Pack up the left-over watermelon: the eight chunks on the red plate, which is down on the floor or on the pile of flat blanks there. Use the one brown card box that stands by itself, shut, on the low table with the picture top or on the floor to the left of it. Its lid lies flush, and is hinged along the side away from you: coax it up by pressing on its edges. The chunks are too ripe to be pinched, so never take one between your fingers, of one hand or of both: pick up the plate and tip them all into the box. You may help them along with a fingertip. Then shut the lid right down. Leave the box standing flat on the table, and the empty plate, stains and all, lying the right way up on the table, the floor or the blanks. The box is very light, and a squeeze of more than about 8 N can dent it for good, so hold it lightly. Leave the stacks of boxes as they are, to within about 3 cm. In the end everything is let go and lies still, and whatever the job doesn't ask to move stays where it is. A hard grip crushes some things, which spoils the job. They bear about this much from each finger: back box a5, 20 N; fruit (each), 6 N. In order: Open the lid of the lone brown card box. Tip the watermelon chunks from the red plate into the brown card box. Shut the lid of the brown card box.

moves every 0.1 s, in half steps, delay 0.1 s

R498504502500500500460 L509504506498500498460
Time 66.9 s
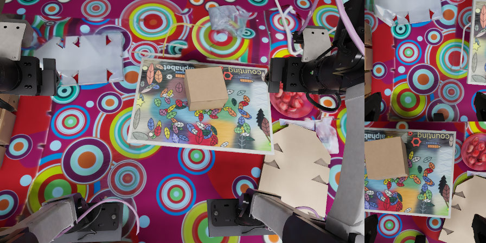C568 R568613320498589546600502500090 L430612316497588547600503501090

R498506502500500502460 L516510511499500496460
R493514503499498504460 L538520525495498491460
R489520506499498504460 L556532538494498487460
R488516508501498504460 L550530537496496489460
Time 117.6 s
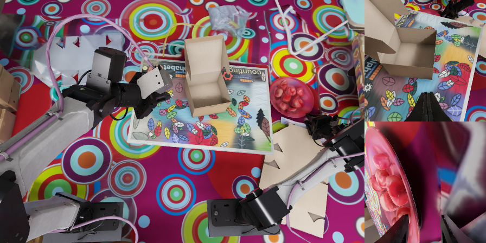C568 R654732349479562575516578440030 L501644324580554527533499406000

R486488512505496505500
R497488506
R504488501
R508488501
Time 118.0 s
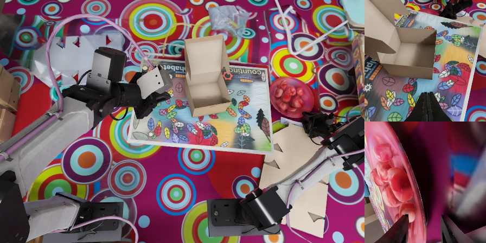C568 R650732351475560576515580442030 L501644324580554527533499406000

R508488501
R510490502
R510490502
R508490501
R508490503
R508490503
R506490503
R498490514503498496500
R492490521503496496500
R490490523503494494500
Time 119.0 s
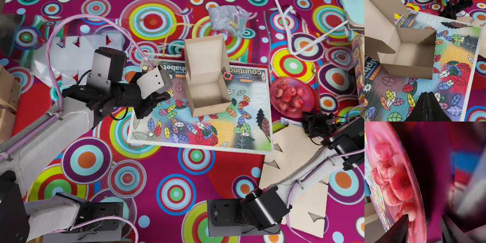C568 R650732351475560576514580442030 L501644324580554527533499406000

R487490526503494494500
R485492526503494494500
R488492524503494494500
R490494521503494494500
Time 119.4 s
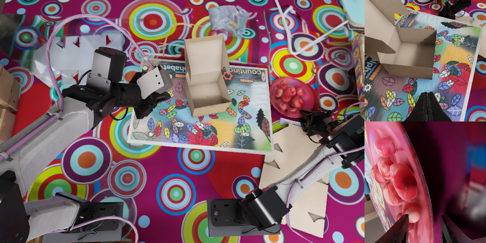C568 R648732353473560576516580442030 L501644324580554527533499406000

R496498513
R499500508503498496500
R501500506
R501500506
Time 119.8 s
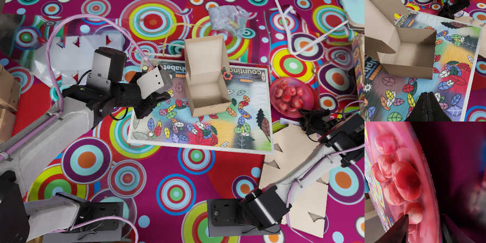C568 R647732354473560575517580443030 L501644324580554527533499406000

R501500506
R501500506
R501500504
R501500504
R499502504
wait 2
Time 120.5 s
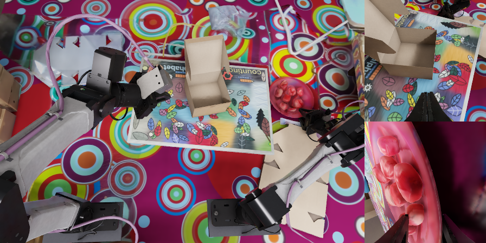C568 R647732355473559576518581443030 L501644324580554527533499406000

hold
hold
hold
hold
R500502500500500500470
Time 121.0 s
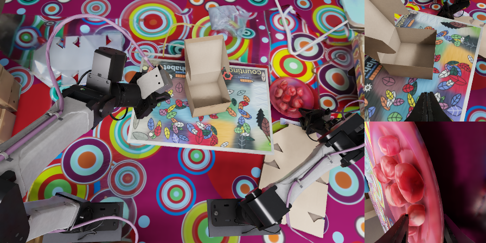C568 R647732355473559576518581444030 L501644324580554527533499406000

R500502500500500500470
R500502500500500500488
R499514492492502499494
R500520488488504500495
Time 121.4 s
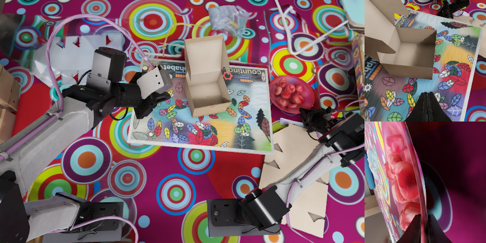C568 R647729357471555579519584449006 L501644324580554527533499406000

R500522488488504500495
R500520488488504500496
R500520488488504500496
R500520488488504500496
R500520490488504498496
R500518490490504498496
R500518490490504498496
R500518490490504498496
R500518490490504498496
R500518490490504498496
R500518490490504500496
R500518490490504500496
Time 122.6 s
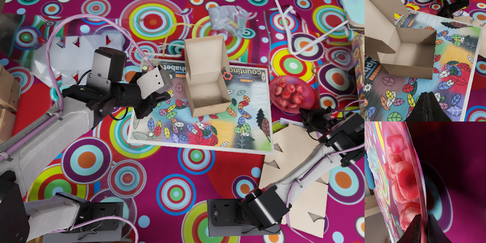C568 R647729357471555579519584449006 L501644324580554527533499406000

R500518490490504500496
R500518490490504500496
R500518490490504500496
R500516490490504500496
R499512492494504501496
R499508492496504501496
R496490497503504505496
R496472501512504510496
R495444503524504514496
R497416506535502518496
